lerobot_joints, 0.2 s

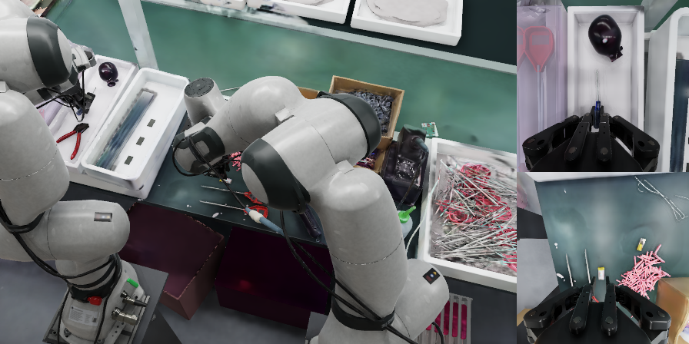R joints 52 30 -4 -116 -3 141 -38, 389 124 48, 0 -10 -99, 100 -2 1, 25. L joints 19 14 13 -136 -18 156 47, 459 584 105, 15 0 -99, -2 -100 0, 15. Camera -240 -148 1151, 51 14 -85, 26 -96 0
{"right_j1.pos": 52.5, "right_j2.pos": 30.3, "right_j3.pos": -3.8, "right_j4.pos": -115.9, "right_j5.pos": -3.3, "right_j6.pos": 141.5, "right_j7.pos": -37.7, "right_grip.pos": 28, "left_j1.pos": 18.7, "left_j2.pos": 13.5, "left_j3.pos": 12.5, "left_j4.pos": -136.2, "left_j5.pos": -17.8, "left_j6.pos": 155.7, "left_j7.pos": 47.0, "left_grip.pos": 16}

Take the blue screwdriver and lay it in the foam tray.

{"right_j1.pos": 52.5, "right_j2.pos": 31.5, "right_j3.pos": -3.9, "right_j4.pos": -115.1, "right_j5.pos": -3.3, "right_j6.pos": 141.3, "right_j7.pos": -37.3, "right_grip.pos": 28, "left_j1.pos": 18.7, "left_j2.pos": 13.5, "left_j3.pos": 12.5, "left_j4.pos": -136.2, "left_j5.pos": -17.8, "left_j6.pos": 155.8, "left_j7.pos": 47.0, "left_grip.pos": 41}
